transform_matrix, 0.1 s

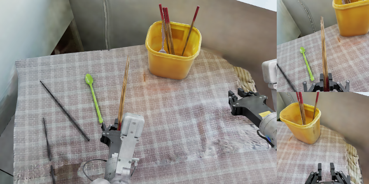R 437 -239 159, 81 15 -57, 15 -99 -4, 19. L 427 62 85, 88 -10 -46, -22 -95 -23, 11. Camera 140 52 853, 44 -6 -90, -14 -99 0
right matrix: 0.570 0.154 0.807 0.437 0.058 -0.987 0.147 -0.239 0.819 -0.037 -0.572 0.159; gripper: 0.019
left matrix: 0.417 -0.224 0.881 0.427 -0.303 -0.948 -0.097 0.062 0.857 -0.226 -0.463 0.085; gripper: 0.011

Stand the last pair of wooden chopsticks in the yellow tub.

right matrix: 0.571 0.155 0.806 0.437 0.059 -0.987 0.148 -0.239 0.819 -0.037 -0.573 0.159; gripper: 0.020
left matrix: 0.138 -0.361 0.922 0.477 -0.532 -0.812 -0.238 0.069 0.835 -0.458 -0.304 0.125; gripper: 0.000
